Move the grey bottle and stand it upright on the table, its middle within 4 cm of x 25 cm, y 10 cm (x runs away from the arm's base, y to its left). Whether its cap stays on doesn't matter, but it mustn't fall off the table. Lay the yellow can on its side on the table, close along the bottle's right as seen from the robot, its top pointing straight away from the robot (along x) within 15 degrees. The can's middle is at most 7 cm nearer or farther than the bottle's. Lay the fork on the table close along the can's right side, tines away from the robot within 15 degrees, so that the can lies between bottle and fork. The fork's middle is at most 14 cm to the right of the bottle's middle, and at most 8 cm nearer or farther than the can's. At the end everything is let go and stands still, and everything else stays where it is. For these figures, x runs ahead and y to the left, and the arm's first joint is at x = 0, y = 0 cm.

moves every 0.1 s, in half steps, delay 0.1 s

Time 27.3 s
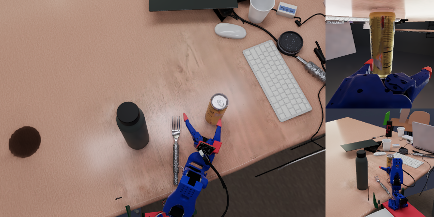C570 R534722319543498590590500457085

R511516499492504502500
R506512499495502503500
R505514497495502503500
R505512497495502503500
R505512497495502503500
R505512497494502501500
R505514497494502501500
R505512497495502503500
R505512497495502503500
R504512498494502501500
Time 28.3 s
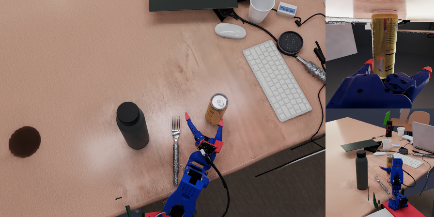C570 R535723320544498590590500456085

R505512497494502501500
R505512497495502503500
R505512497495502503500
R505514497495502503500
R505512497495502503500
R520520508492504502494
R533526522492506502494
R530526530495504503491
R522522531496502502494
R512520525495500503494
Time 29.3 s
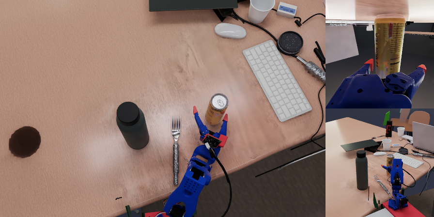C570 R540725326546498589589500454076

R507518519494500501500
R503516510494500501460
R503516501493500504460
R504514498493500504460
R502516499493500504460
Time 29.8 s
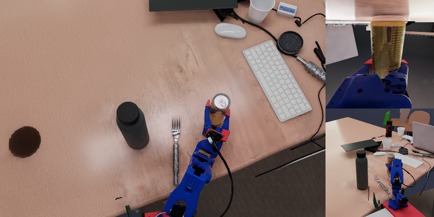C570 R542725328546498589589500454051

R502514499493500504460
R501516497492500502460
R499506498487500504490
R496498497481498507490
R491488496475496508490
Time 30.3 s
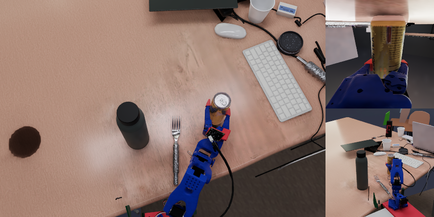C570 R542725328546502589589500454051

R484482495471494510490
R487492496481496507490
R494508496490498503490
R499514498492500502490
R497512499494500501490
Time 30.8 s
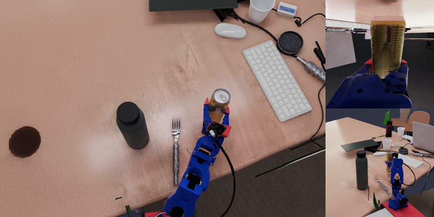C570 R540721328543513589590500456051

R497512499494500501490
R497512499494500501490
R499512498494500501490
R499512498494500501490
R499512498494500501490
R497510499
R499512498494500501490
R500510500
R499512498494500501490
R480512487480494505490
R464514478465490511490
R455514473460488513490
R454516471458486514490
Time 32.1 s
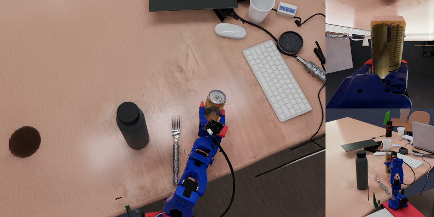C570 R535721325538527588592499460051

R455518469457486512490
R458516470459486512490
R458516470460486513490
R459516471460486513490
R461514470461486511490
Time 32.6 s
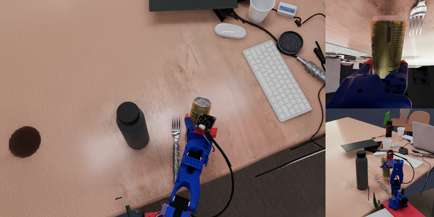C570 R524724318524561576596498472051

R462512472462486510490
R460510473463486512490
R460512473461488511490
R460512473461488511490
R462514472460488509490
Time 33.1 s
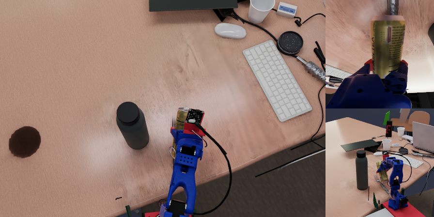C570 R514727311509584554599500484051

R462518470460488509490
R460524469459488507490
R462530470459490507490
R462534470458490505490
R479524479472494503490
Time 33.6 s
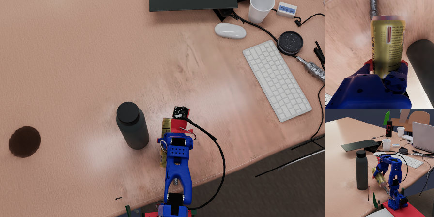C570 R504732304499597525600503495051

R486524485479496502490
R486530485476496501490
R485530483476496501490
R488524486480498501490
R492516488487498500490
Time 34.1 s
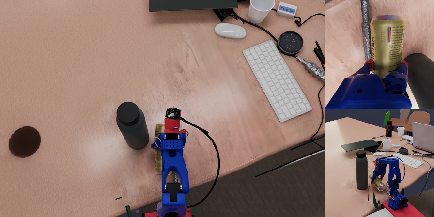C570 R500738301497600509600503498051

R495514489487498500490
R496514491487498500490
R495518489487500500490
R495518489487500500490
R495518489487498500490
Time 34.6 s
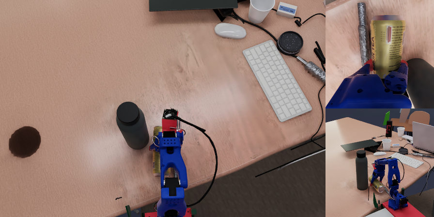C570 R498741300497600501600503499051

R496514491488498499490
R498508492491500500514
R500506491493500499510
R499506489493500499508
R500504491493500499500
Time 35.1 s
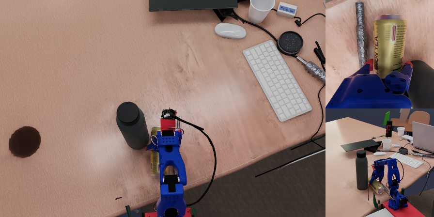C570 R498742301497600500600503500060

R501504493493500499500
R500504491493500499500
R499506489493500499500
R500504491493500499500
R500504491493500499500
R500504491493500499500
R500504491493500499500
R500504491493500499500
R500504491493500499500
R500504491493500499500
R500504491493500499500
R499506489493500499500
R499506489493500499500
R500504491493500499500
R501504493493500499500
R506490486494500501507
R512478479494498501507
R511458477
R508448471491500500500
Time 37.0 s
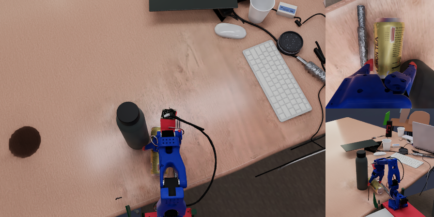C570 R498737299497600500600503500066

R501438475493502499494
R496434475493502499494
R497460486497500499495
R499490494
R500502496
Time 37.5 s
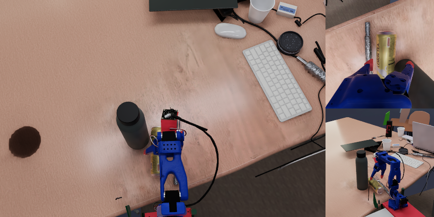C570 R498726294497600497600503500061

R499502494
R499502494
R500502496
R500502496
R500502496
R501502493
R501502493
R500502496
R500502496
R501502493
R501502493
R501504493493502499500
R499502494494500501500
R499502494494500501500
R501504493493500499500
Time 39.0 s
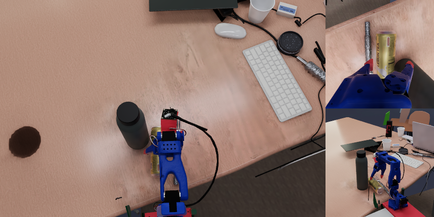C570 R498726294497600498600503500060

R501504493494500501500
R501502493494500501500
R501502493
R499502494494500501500
R499502494
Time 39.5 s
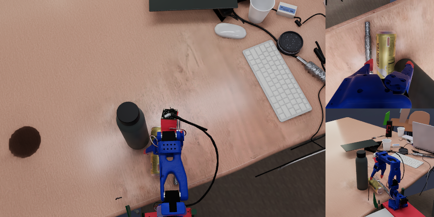C570 R498726294497600498600503500060

done
